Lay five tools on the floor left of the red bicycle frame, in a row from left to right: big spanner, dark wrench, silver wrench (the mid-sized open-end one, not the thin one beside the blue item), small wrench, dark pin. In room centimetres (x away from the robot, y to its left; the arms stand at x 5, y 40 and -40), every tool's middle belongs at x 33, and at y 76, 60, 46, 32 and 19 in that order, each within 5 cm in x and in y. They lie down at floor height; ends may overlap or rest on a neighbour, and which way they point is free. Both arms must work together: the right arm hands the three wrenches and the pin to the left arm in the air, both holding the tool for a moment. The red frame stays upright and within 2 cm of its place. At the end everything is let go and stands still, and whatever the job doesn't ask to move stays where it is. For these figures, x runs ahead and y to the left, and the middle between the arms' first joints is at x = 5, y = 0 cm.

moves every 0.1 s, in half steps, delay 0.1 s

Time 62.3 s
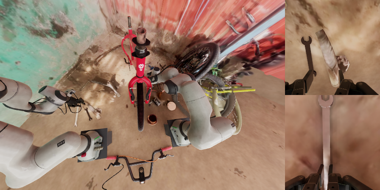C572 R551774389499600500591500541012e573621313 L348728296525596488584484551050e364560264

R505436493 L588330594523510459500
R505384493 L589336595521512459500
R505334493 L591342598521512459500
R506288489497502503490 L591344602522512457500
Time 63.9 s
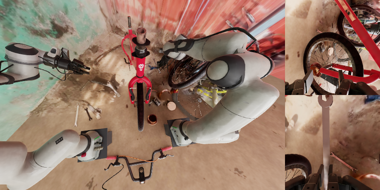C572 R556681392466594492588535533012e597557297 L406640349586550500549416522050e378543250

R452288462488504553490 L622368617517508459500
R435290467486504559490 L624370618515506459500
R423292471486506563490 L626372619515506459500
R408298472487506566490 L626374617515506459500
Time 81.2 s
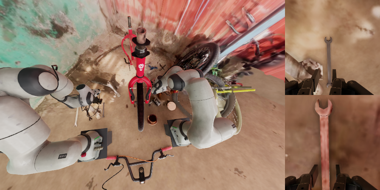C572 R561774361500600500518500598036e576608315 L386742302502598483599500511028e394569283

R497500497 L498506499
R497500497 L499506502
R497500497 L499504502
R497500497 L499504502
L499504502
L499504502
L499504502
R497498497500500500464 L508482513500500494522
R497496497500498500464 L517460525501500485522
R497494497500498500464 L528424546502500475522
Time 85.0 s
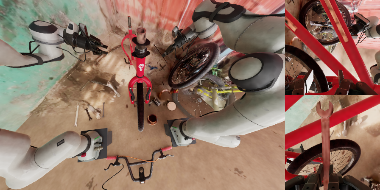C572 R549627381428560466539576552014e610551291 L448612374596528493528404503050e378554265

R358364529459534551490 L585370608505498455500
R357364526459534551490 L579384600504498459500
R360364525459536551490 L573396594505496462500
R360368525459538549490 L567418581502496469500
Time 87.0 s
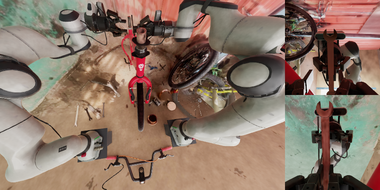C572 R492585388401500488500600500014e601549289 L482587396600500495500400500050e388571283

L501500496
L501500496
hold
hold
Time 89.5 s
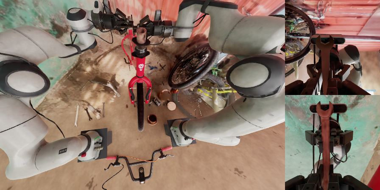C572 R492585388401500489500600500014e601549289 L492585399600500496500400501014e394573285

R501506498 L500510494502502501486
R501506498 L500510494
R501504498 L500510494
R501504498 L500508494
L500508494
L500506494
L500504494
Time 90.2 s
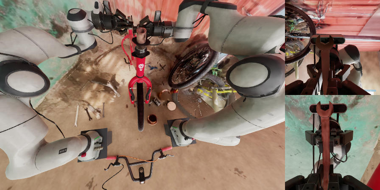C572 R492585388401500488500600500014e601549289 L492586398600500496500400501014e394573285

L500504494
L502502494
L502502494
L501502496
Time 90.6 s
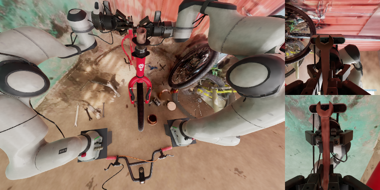C572 R492586387401500488500600500014e601549289 L492586398600500495500400500014e394573285

L501500496
L501500496
L501500496
R502496501 L501500496
R502496501 L501500496
R502496501 L501500496
R502496501 L501500496
R502496501
R502496501
R501496503
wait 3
R501498503499502502536
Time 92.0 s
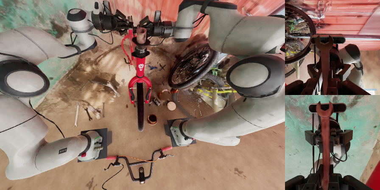C572 R492586387401500488500600500014e601549289 L492586398600500495500400499014e394573285

R501498503499502502536
R501498503499502502536
R500500500497500501528 L497498509
R497504497497500501516 L491490518499494497490
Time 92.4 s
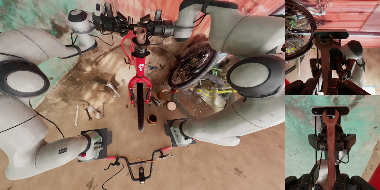C572 R492585388401500488500600501034e601549289 L493587395600501492501400500014e394573285

R495506496 L491488520501494498490
R495506496 L491488520501494498490
R497508497 L493488519501494498490
R497508497 L497488516
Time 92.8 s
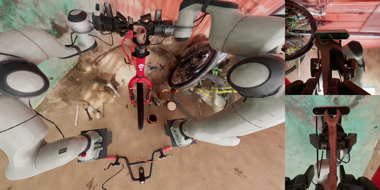C572 R492584388401500489500600500050e601548289 L492587396600501493501400500014e394573285

R499508497 L500492511
R498504499 L502494505
L505496504
L506496502
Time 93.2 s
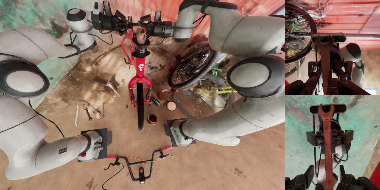C572 R492585387401500488500600499050e601548289 L492586397600501494501400499014e394573285

R524500504 L477498498
R547500506 L447500494
R583518510503498492482 L406524473497500508490
R613534510503496486482 L372546448497502514490
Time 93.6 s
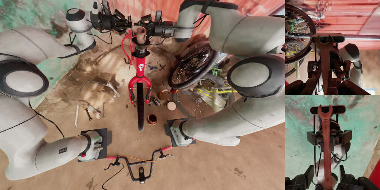C572 R494585389401500489500600499050e602549289 L489586399600500495500400500014e392573285

R626576504505490468482 L359582412495504526490
R623610499505484455495 L359612382497504539490
R613628498507482445500 L368632364498504548490
R604634501505482443500 L372642353498504554490
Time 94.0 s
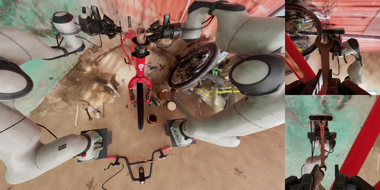C572 R512597391402514487514599502032e606549289 L470594393600506496506400503014e384567279

R600636506504480442500 L374646347495504556490
R598640511504480442500 L372646347496504554490
R597644515502480441500 L374648345496504554490
R598646517502482441500 L376650346496504554490
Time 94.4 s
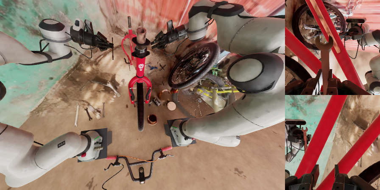C572 R526615391410539482538592507032e607550291 L456611380597525496525403505014e380556269

R597648519502482441500 L384654349495504556490
R598648522504484442500 L391656353497504556490
R600650524505486443500 L401658353496504558490
R601650527505486443500 L406658352496504558490
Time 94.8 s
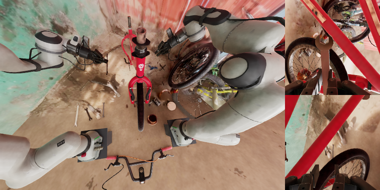C572 R542639392428565476564576514032e606555296 L439635361587549493549413508014e382547258

R601652527505486444500 L415660351496504558490
R600650529504486446500 L419660351496504558490
R599652531504488446500 L427660351496504558490
R599654531503488448500 L433660353496506558490
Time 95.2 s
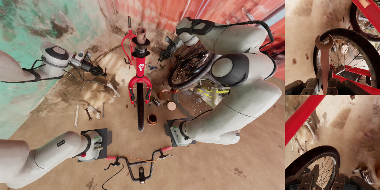C572 R555661394448582475580557521032e603561301 L430659345572569492569429511014e387542253

R599654533503490450500 L441660354496506558490
R599654533502490452500 L445658355494506559490
R598654535504490453500 L449658357492506559490
R597654536503490455500 L452656360492506559490
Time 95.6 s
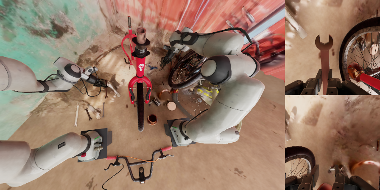C572 R568684397469592475589538526032e600569307 L424685328551585490586450512014e391541253

R597654536503490455500 L454660365491504556490
R597654538503490455500 L457664370491504554490
R595654538503490456500 L461670376491504550490
R594656535505490457500 L463674383490504545490
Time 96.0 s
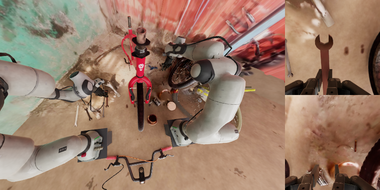C572 R580707400487596475593520530032e597581313 L420709311525596487596477513014e396546261

R582660525504490463500 L466680397493504538490
R573664515503492467500 L469686408492506533490
R558654504502492475500 L471682431494506523490
R547642498502494482500 L475680451495506515490
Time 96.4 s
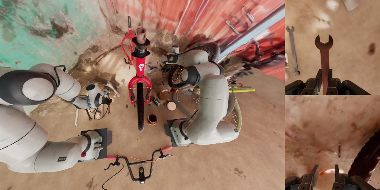C572 R589731401501597476594507533032e595597317 L418735297507599484599495514014e406562278

R537614498501496485500 L476654472497506508490
R532590499500496487500 L474628482499504504490
R527550507502496488500 L472578488
R525522513502496488500 L475536493
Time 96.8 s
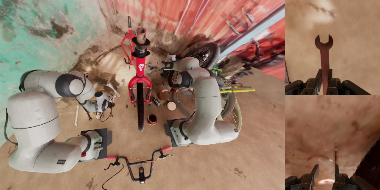C572 R592749398503597476594505534032e594610319 L418758292503599484599499514014e411584290

R525504513501496490500 L476504496497506501490
R525496513501496490500 L476486496497506501490
R525496509500496489500 L475482491497506501490
R525498507500496489500 L476482485497506503490
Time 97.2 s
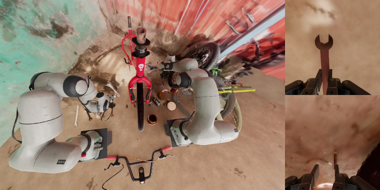C572 R592751399504597477594504534032e594612319 L418763293503599484599499514014e411590292

R520500503499498491500 L476482483495504502490
R513502500498498493500 L485482482
R505502498 L493482483
L500486489
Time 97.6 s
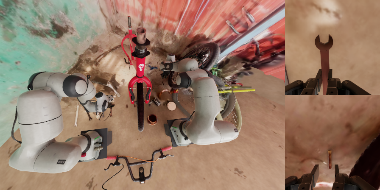C572 R595750400508597478594501535032e594613319 L415762292502599483599500512014e411589292

L502490494
L503496499
hold
L502506501
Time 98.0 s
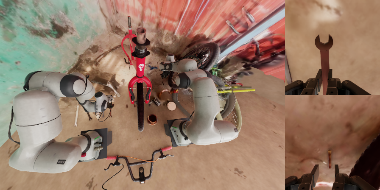C572 R595751400509597477593500536032e594614319 L415760291502598482599500512014e411587291

L502506501
L502506501
L502506501
L502506501
L502506501
L502506501
L502506501
R503512499 L502522501
R504524499 L502538501
R506548496 L501552503
R508568494 L502562507
R509588493 L502562511
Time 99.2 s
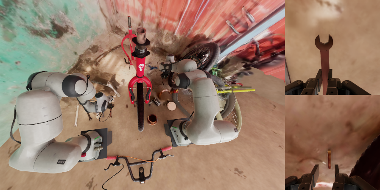C572 R595753398509597477593500536032e594616318 L415763290502598481599500512014e411590292

R510598491 L502558513
R508590496 L501548515
R506578502 L499538515506500500490
R503556510506502502500 L499530515506500500490
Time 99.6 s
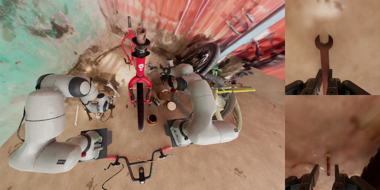C572 R597765394509596475593500535032e595626318 L415769289502598480599500512014e411596294

R502540513506502502500 L497522514506500500490
R501526515506502502500 L497518514
R502518513 L497514514
R500514511 L497510514
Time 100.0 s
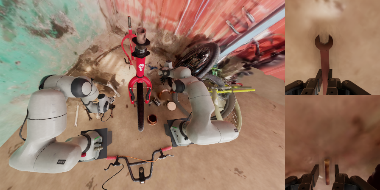C572 R597771394509597476594500535032e595632316 L416772290502598480599500512014e411599294

R499512508 L498510512
R501510504 L498508512504500499531
R499508502 L497508508504500499531
R499506502 L498484506502500501531
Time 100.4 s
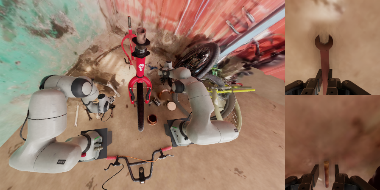C572 R597772395509597476594500535032e595634316 L416772291502598482599500512019e411599294

R500506500 L497460503502500501521
R500506500 L497418508500500500509
R501506498 L497380509
R501506498 L494350511
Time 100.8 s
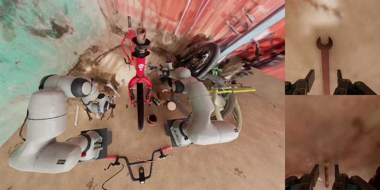C572 R597772395509597476594500535032e595634316 L416770293502599484599500512045e411597293

R501506498 L493334508
R501506498 L493346502494500500500
R500504500 L491366495494500500500
L491406484494500500500
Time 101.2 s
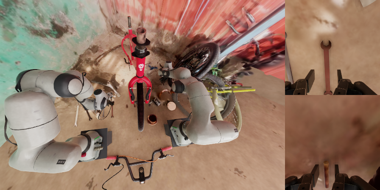C572 R597773394509597476594500535032e595634316 L416753298503599485599499511045e411580289

L491442478493500502500
R496498499 L492468474493500502500
R496496499 L495480477
R494494498 L497484480
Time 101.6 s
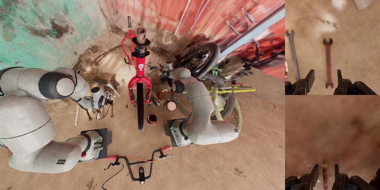C572 R598774394509597477594499535032e596634316 L415745299503599485599499511045e410572285

R496494499 L498484482
R496494499 L496482486
L498484493
L499486497
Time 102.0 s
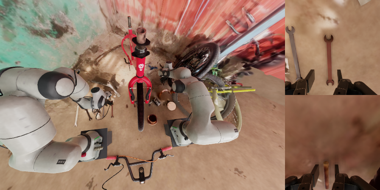C572 R597773394509597477594500535032e596633316 L415745296502598482599500511045e410571284

L500490500
hold
hold
L502504501
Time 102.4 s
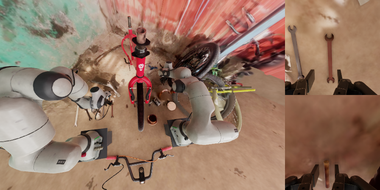C572 R597773394509597477594500535032e596632316 L415742296502598482599500511045e410569283

L502506501
L500506500
L499506502
L499506502
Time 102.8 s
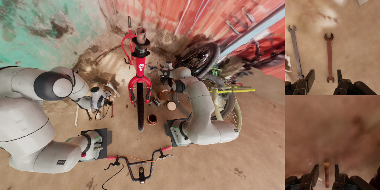C572 R597773394509597477594500535032e596632316 L415742296502598482599500511045e410569283

L499506502
L499506502
L502506501
R499506502 L502486511502498494505
R499508502 L505466523502498488505
R499510502 L509438539503498480505
R499510502 L513410553504500472500
R499510502 L511382565506502466500
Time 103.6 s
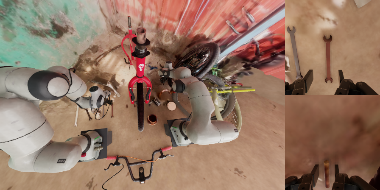C572 R597773394509597477594500535032e596632316 L416740298506598483599496513050e406567281

R499510502 L507364570506502464500
R501510503500500500468 L504356572507504462500
R501508504500500500468 L506356568507504462500
R501504504500500500468 L508358567507504462500
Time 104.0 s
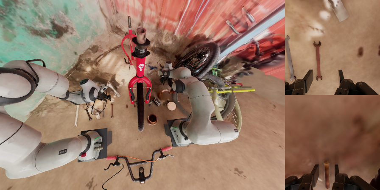C572 R597773394509597477594500535025e596633316 L418723308523596484597479514050e391556272

R499500502500500500482 L511362570509504463500
R501492498500500500491 L511364576509504463500
R501492496500500500491 L513364579511504463500
R499464504500500500491 L511364582511504463500
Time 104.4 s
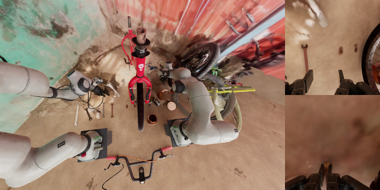C572 R597774395508597478594500535009e596633316 L420704317540590486591461513050e383548260

R497436509 L509362582511504463500
R491386518 L509362584511504463500
R488346523 L509362584511502463500
R479312518495500502491 L512362587511502463500
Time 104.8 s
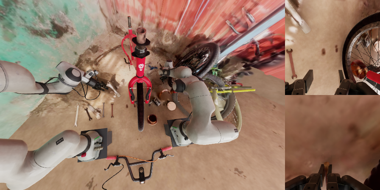C572 R597767399508598480594500534009e596629317 L423686327556582487583445513050e382544254

R472292507492500506491 L512362587513502464500
R458288492488500511491 L514362588513502464500
R450292480488498515491 L516362586513502462500
R439300468488500523491 L518364587513502462500
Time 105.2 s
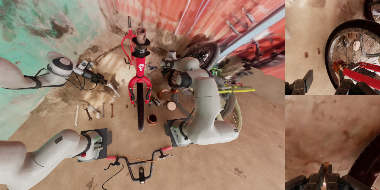C572 R592740406505598479594502533009e595610319 L426668337569571489572432512050e381543252

R430306463488500528491 L519366590513500462500
R430310458487500531491 L521368592513500462500
R427312460486500533491 L524372593512500460500
R427312461486502533491 L526374596510500459500
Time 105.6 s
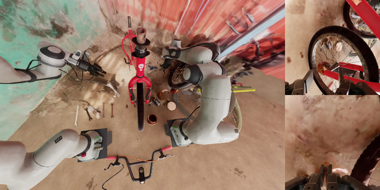C572 R582712407493597476594515532009e596592316 L431650347579560491561421509050e379544252

R426314463488502534491 L527374597510500459500
R423318466490502535491 L531376600508498458500
R420320470489500537491 L534376601508498460500
R414322472488500540491 L541378601507498462500
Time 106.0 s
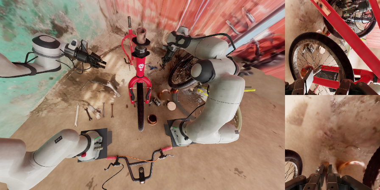C572 R571685405477593472591531529009e599580313 L438633358588546492546412506050e376547256

R412322480487500542491 L545380601507498462500
R407326486488502545491 L549382602506498464500
R405328492488504547491 L550384600506498464500
R398332496486504550491 L549384602506496464500
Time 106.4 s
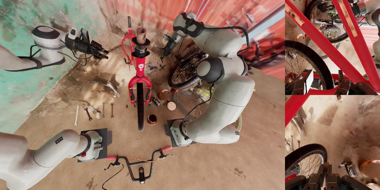C572 R558658404458585468582551526009e601575310 L447618369594532492532405504050e374553262

R393334496484506552491 L549384602506496464500
R387338502484506556491 L545386601506496464500
R381346507483506560491 L543386602506498464500
R378354510482506564491 L540394597506496466500
